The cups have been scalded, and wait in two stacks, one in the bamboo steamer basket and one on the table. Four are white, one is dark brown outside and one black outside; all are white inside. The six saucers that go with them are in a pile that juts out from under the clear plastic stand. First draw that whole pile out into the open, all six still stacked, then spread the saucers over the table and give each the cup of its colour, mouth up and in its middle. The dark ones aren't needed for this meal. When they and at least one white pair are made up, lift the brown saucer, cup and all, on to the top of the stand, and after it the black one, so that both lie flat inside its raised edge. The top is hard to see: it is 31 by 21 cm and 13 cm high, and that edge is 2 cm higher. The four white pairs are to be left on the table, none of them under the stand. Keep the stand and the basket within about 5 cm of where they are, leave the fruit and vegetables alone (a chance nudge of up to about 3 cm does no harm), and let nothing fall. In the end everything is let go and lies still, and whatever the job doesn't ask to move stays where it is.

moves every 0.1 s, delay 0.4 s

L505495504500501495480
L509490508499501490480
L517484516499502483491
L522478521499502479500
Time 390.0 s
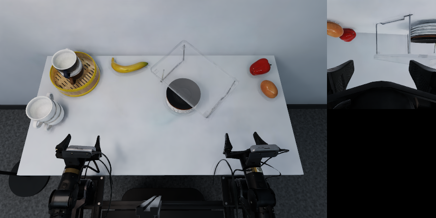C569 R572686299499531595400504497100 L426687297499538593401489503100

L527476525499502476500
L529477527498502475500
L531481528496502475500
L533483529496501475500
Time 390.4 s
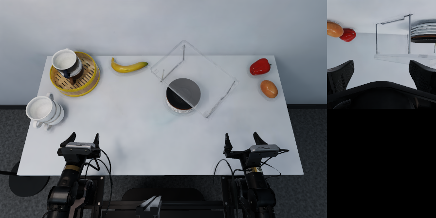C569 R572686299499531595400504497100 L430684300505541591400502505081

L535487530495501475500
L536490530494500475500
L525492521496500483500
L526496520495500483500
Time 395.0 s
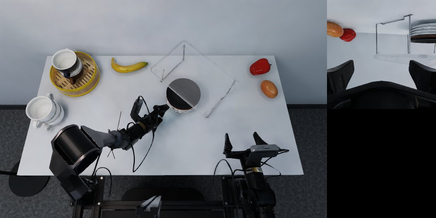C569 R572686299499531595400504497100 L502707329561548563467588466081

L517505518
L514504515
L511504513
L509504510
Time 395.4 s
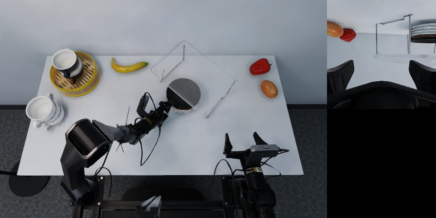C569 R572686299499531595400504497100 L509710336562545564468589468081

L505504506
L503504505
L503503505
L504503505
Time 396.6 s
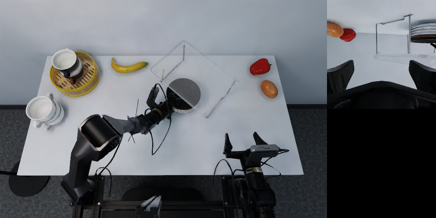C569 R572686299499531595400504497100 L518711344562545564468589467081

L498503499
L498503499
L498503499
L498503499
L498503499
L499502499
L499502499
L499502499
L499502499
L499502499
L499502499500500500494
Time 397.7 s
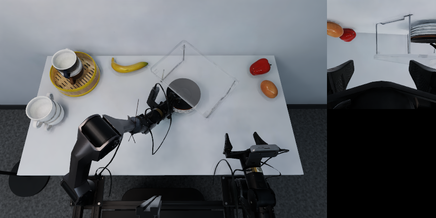C569 R572686299499531595400504497100 L518711344562546564468589467081

L499502499500500500494
L500501500501500500488
L500499500501500499488
L501498501502500499488
L502495502502500498488
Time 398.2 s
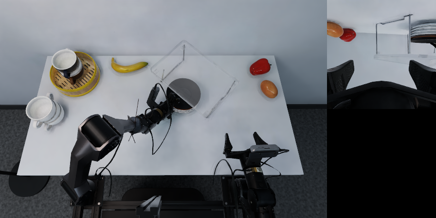C569 R572686299499531595400504497100 L518712344562547563467588466075

L502494503502501498488
L502493503502500498488
L503495502502500498488
L502496502501500499488
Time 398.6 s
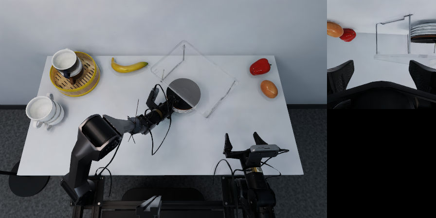C569 R572686299499531595400504497100 L517713343561548563466587465058

L501498501500500500488
L501499501500500500494
L501499501500500500494
L501499500500500500494
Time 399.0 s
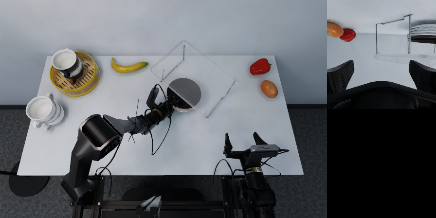C569 R572686299499531595400504497100 L518712344562546564468589467053

L501499500500500500504
L497498497
L492496493
L483498483
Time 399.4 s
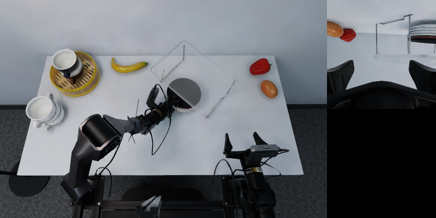C569 R572686299499531595400504497100 L518712344562546563468589467053

L475499474
L469499468
L467499466499500500500
L476499475
L476499475
L473500472
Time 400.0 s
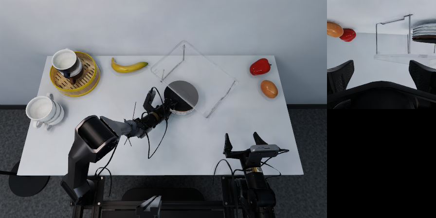C569 R572686299499531595400504497100 L512712338562546563468589467053

L477500476
L476500474
L473500472
L477500476
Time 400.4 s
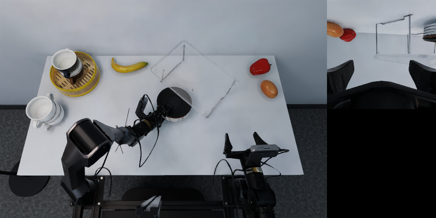C569 R572686299499531595400504497100 L504711330562546563468589467053

L477499477500500500500
L478500477
L478500477
L482499482
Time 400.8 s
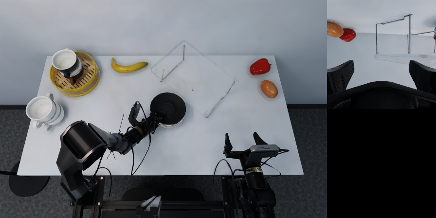C569 R572686299499531595400504497100 L497711323562546563468589467053

L485499484
L486500485
L486500486
L487500486
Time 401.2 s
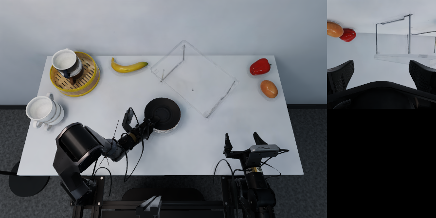C569 R572686299499531595400504497100 L492711318562546563468589467053

L488500487
L488500488
L488500488
L489500488
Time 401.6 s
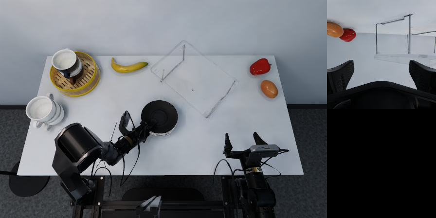C569 R572686299499531595400504497100 L489711315562546563468589467052

L491500490
L493500492
L494500494
L494500494
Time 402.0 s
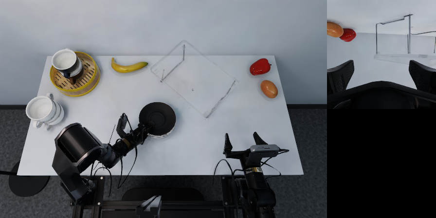C569 R572686299499531595400504497100 L487711313562545564468589467052

L494500494
L495500495
L497500497
L498500499
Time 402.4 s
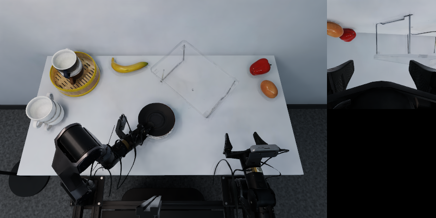C569 R572686299499531595400504497100 L486711312562546564468589467052

hold
hold
L500500500500500501529
L500500500500500501529
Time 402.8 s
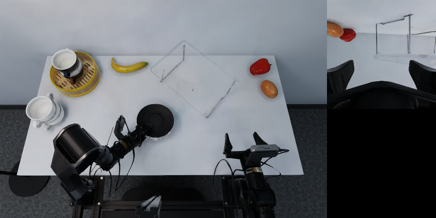C569 R572686299499531595400504497100 L485711311562546563468589467052

L502497502501500499517
L502500502
L502500501
L502500501
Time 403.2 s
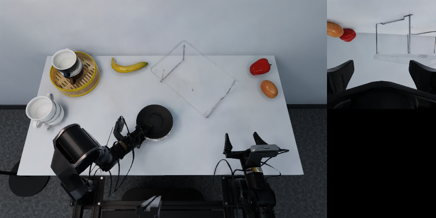C569 R572686299499531595400504497100 L484711310562547563467588467079

L501501501
L501500502
L501500502
L497499496
L492499491499500501500
L486495485497500503500
L481491481495500504500
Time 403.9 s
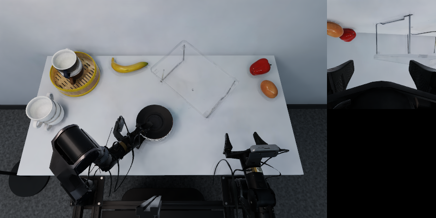C569 R572686299499531595400504497100 L485711310562546563467589467080

L482482482492500507500
L484475483490500510500
L488465488487500512500
L492458492486500514500
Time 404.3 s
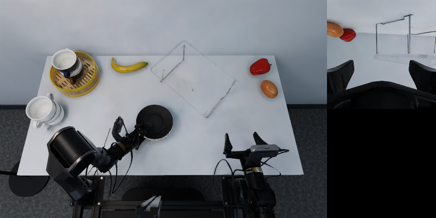C569 R572686299499531595400504497100 L482708308561548563466588466080

L494471495489500511500
L494488495494500507500
L495500496497500503500
L497500498
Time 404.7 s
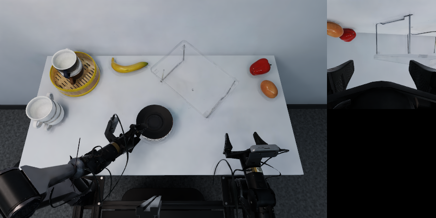C569 R572686299499531595400504497100 L479696304556561556458579457080

L498498499
L499498499
hold
hold
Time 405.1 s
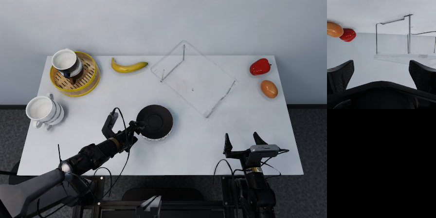C569 R572686299499531595400504497100 L478694304552567553453574452080

hold
L510501511498500502460
L520502521495500505460
L521502522495500505460
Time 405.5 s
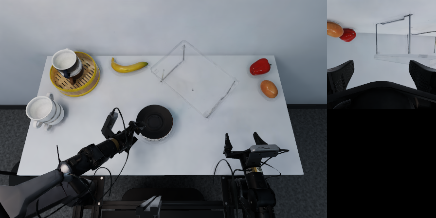C569 R572686299499531595400504497100 L477694303552567553453574452080

L522506523494500506460
L525508524493501507468
L529508528492501507486
L520508519493500505500
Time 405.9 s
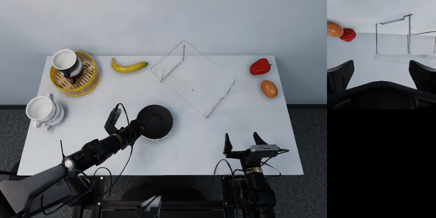C569 R572686299499531595400504497100 L482692309550570552451572450033

L520508518493500506500
L523509521492500507500
L528509527492500508500
L519508519494500506500
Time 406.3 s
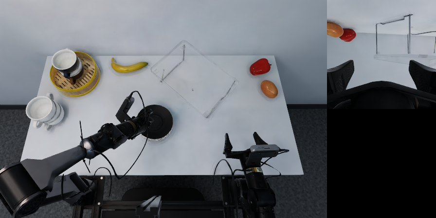C569 R572686299499531595400504497100 L491693317546576547447566447000

L519510518494500506500
L522511521493500507500
L525512524492500507500
L520522519494500506500
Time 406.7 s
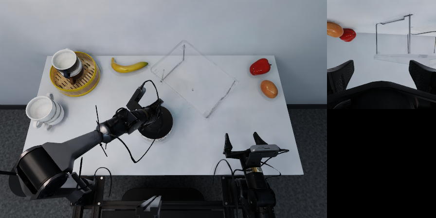C569 R572686299499531595400504497100 L499694325540581542443558442000

L513533512495500504500
L505531503496500503500
L500523498
L497514496
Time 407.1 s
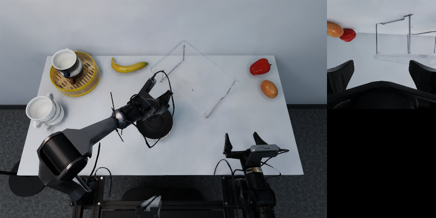C569 R572686298499531595400504497100 L506696333535586537440551439000

L495513493
L493513491
L493511491
L492508490
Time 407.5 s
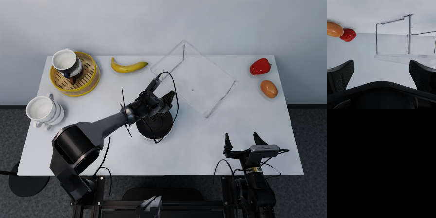C569 R572686298499531595400504497100 L507703333533588535438548437000

L490509488
L488511486
L487512485
L489509487
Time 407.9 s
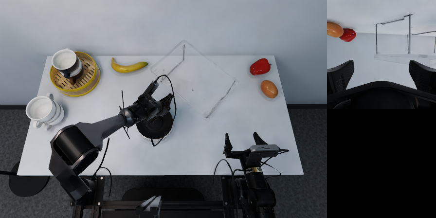C569 R572686298499531595400504497100 L505705332534587535439549438000

L492505490
L495494493
L496485495
L491476489502500498500
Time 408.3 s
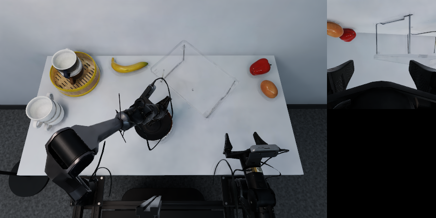C569 R572686298499531595400504497100 L502706329535587536439550438000

L486470484506500493500
L478477476508500492500
L474486472507500492500
L474492473506500493500
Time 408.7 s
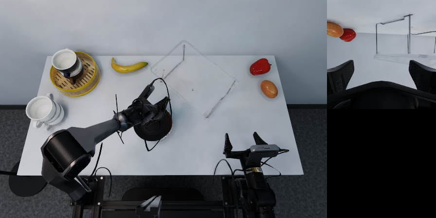C569 R572686298499531595400504497100 L501702327534587535439549438000

L474495472506500494500
L474495472506500494500
L474497472505500494500
L473497472505500494500
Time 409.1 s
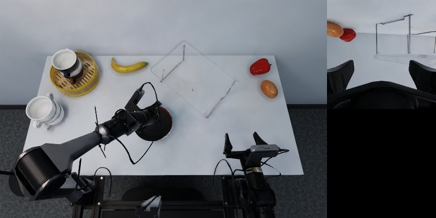C569 R572686298499531595400504497100 L492695319541581542443559443000

L472497471506500494500
L473497472505500495500
L476500476506500494500
L481503481506500494500
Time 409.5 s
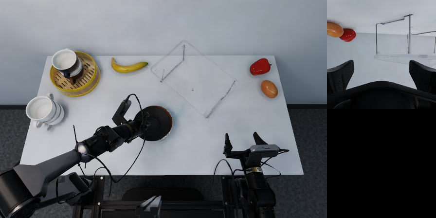C569 R572686298499531595400504497100 L483693309546576547446565447000

L484504485506500494500
L488504488505499495500
L490503490504499495500
L494502494502500497500
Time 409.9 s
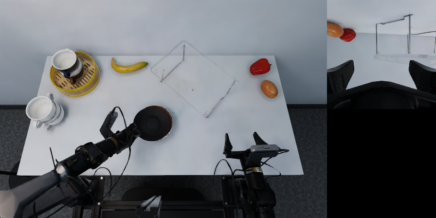C569 R572686298499531595400504497100 L475693300550570551450572451000

L496504496503500497500
L497506498503500496500
L498508498504500495500
L498507498504500495500
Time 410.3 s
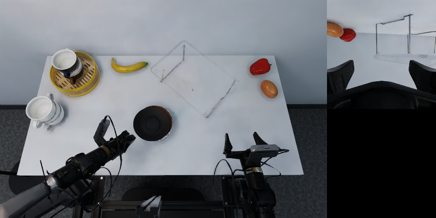C569 R572686298499531595400504497100 L471693297553565555454576454000

L499507497504501495500
L499505498503501496500
L500504499
L500504499
